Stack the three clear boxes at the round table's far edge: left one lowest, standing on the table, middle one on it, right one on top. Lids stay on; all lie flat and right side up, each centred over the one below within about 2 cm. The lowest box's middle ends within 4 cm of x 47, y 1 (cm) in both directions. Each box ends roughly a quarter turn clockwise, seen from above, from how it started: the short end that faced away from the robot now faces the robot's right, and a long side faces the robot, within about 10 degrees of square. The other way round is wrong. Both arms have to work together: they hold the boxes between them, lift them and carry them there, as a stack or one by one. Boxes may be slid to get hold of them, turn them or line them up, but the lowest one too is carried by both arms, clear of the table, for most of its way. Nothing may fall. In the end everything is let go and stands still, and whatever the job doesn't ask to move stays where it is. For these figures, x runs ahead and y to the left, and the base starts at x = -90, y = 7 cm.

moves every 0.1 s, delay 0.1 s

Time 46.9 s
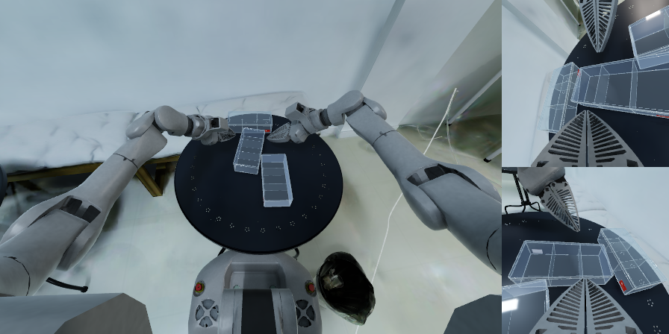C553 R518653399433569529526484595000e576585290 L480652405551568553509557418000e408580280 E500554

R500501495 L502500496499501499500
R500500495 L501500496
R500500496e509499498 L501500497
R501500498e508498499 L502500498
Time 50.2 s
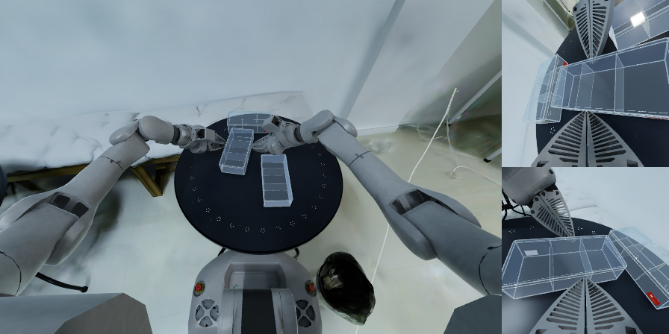C553 R500660393439569540543486589000e570594277 L471661400557568546500555417000e405576281 E500554

R473498464500509503500 L501495483501511499500
R474498463500510502500 L502495483501510499500
R475497463499509502500 L503495481501510498500
R476497463499508503500e486510461 L504495479501510498500
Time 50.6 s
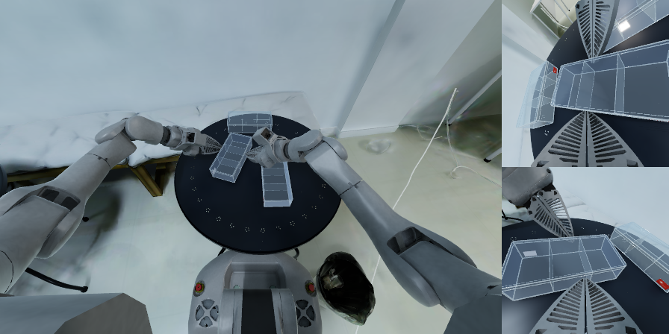C553 R495660382448569551558485580000e567601261 L467661393562569538489555417000e402573283 E500554

R478497463500508503500 L505496477501509499500
R479498462500507503500 L506497476500509499500
R480499463500506503500 L507499474500508498500
R480498464500506502500 L507499474501508498500
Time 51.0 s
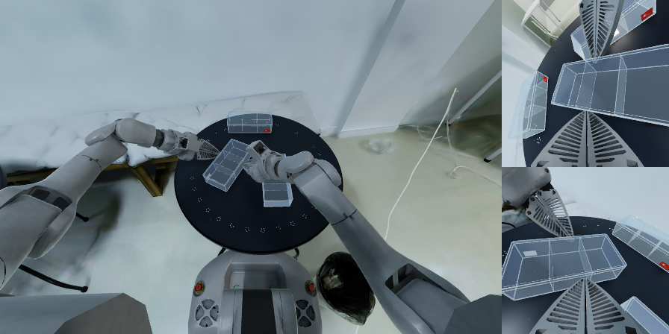C553 R492661370455568558569485571000e561604245 L466661385566569531481555419000e400571282 E500554

R482498469500505502500 L508500477501507499500
R483497475500503503500 L508500480500505499500
R486496484500501503500 L508500485500504499500
R487495490 L507501488500503499500
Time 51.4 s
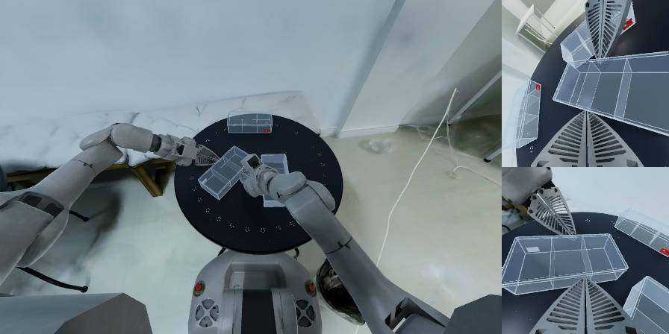C553 R490662360460569561575486565000e557604234 L466661378568568528476556420000e399571280 E500554

R489495495 L506500493
R490496498501499501500 L505500496
R493497499 L502500500
R497500498501500501500 L500498503501500500500
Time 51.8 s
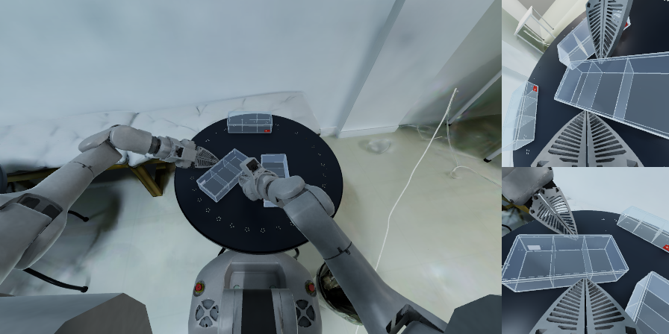C553 R489663357460569560575487565000e556603231 L466662376568568526475555420000e398571279 E500554

R502498495 L496496507
R506496492 L491497509
R508489496501498500500 L487491504500498500500
R508484501501496499500 L485484497501497499500
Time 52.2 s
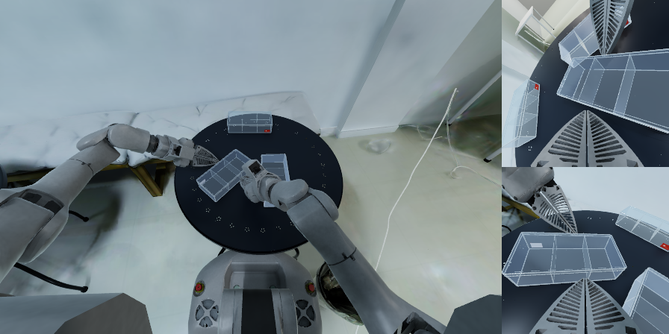C553 R491662355460568561575486565000e559603230 L464661378568568527476556421000e398570279 E500554

R509482509503491496500 L483486486500492499500
R509480515506486495500 L483489479499488499500
R507483517507483494500 L487496473499486499500
R503485518508483494500 L490501472499485499500
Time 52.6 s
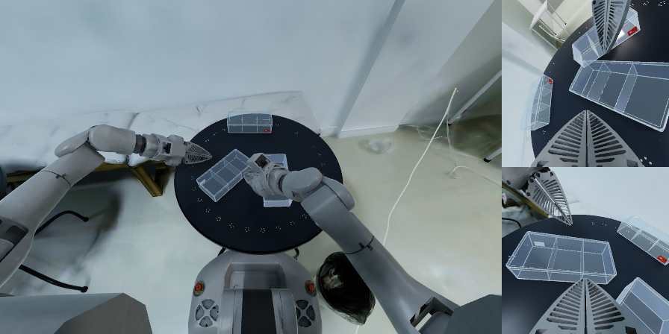C553 R495656358454568557564480574000e568603236 L458652376566565538489558420000e390569265 E500554

R502489518508483494500 L494504471498485498500
R500492516507483494500 L496505472498486498500
R500493517507483494500 L497505474498486498500
R499493517507482494500 L498505475499485498500
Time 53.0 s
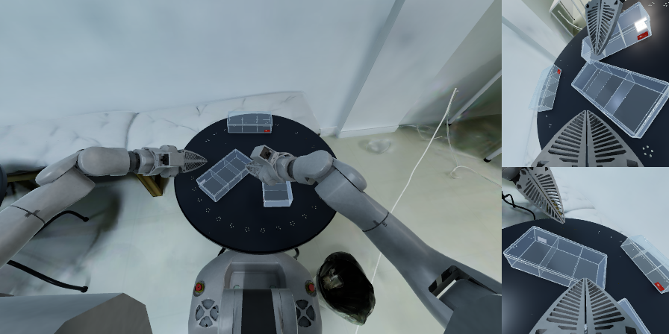C553 R496653364447567552543469585000e581601247 L455649368558563552508559419000e385568245 E500554

R499493516507482494500 L500505476499485498500
R499494517507483494500 L500506476499485498500
R498495516507483494500 L499503479499485497500
R498495517507483494500 L498503479499485497500
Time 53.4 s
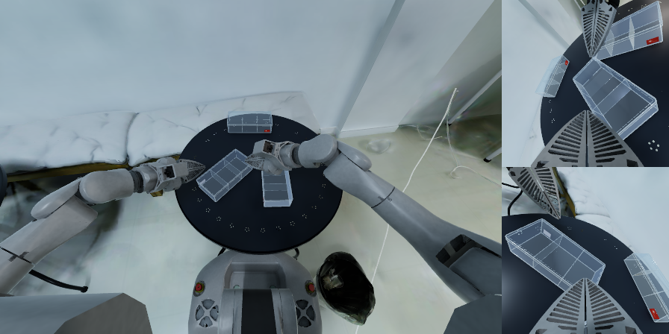C553 R495652370441567544519459589000e588597259 L454649360547561563527558423000e386569229 E500554

R499495518508483494500 L498503481500485498500
R499495518508483494500 L498503481500484498500
R499496517507483494500 L499502481500484498500
R499496518507483494500 L499502482500485497500
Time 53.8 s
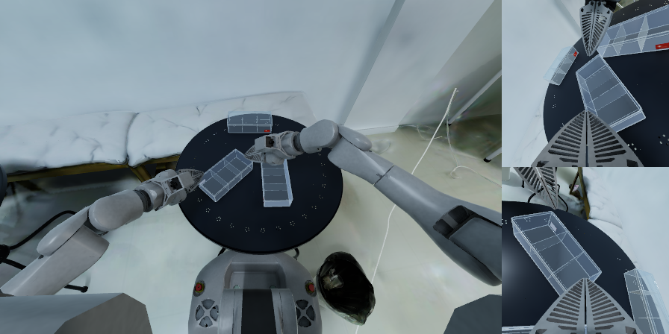C553 R495651375436569535494450587000e589592270 L454650353534560573545557432000e392573216 E500554

R498496518508483494500 L498502483500485497500
R496496517508483494500 L497502483500484498500
R496497511505489496500 L497501490500490499500
R497496510504491497500 L497501492500492499500
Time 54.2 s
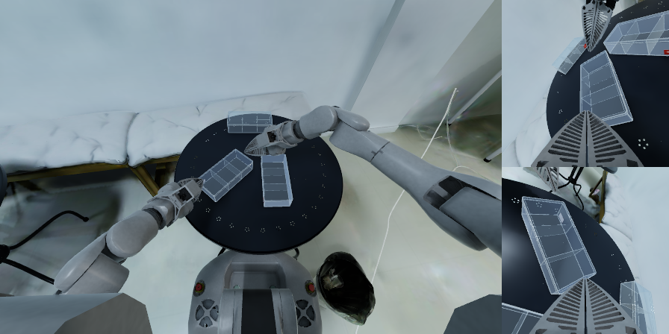C553 R495651382435571528472444578000e587587282 L454650346522559578560555442000e400577206 E500554

R497501508503489496500 L496501492501491499500
R497500509504490496500 L497502491500491499500
R497498508504492497500 L497501493500494500500
R498499504502494498500 L497501496501495500500
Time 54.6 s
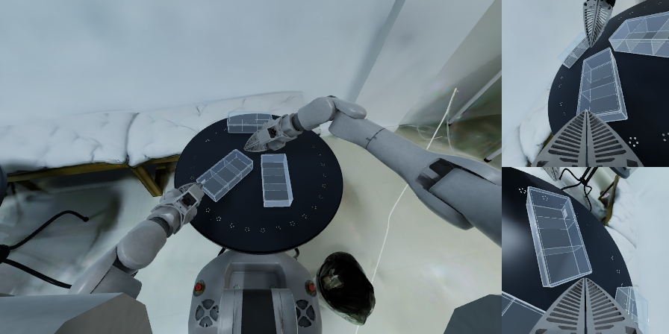C553 R494651385435573523461443572000e584583289 L454651342514558580567554449000e405579202 E500554

R498500504502495498500 L497502496501496500500
R498502503502495498500 L496503495500497500500
R498502503502495499500 L496503495500497500500
R498501504502495499500 L497502495500496500500
